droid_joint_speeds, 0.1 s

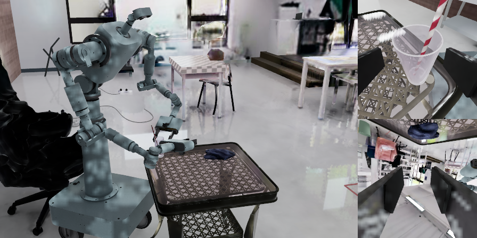R joints 146 -94 -72 -65 70 86 70, 488 -92 208, 28 94 -20, -95 25 -17, 40. L joints -112 -67 128 -111 -63 53 75, 234 97 99, -5 -86 -50, -100 6 0, 88. Camera 995 -1677 943, -32 88 -34, 94 34 0

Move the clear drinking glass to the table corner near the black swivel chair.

[0.00, 0.00, 0.00, 0.00, 0.00, 0.00, 0.00, 0.55, 0.09, 0.43, -0.40, -0.12, -0.63, 0.12, 0.31, 0.00]
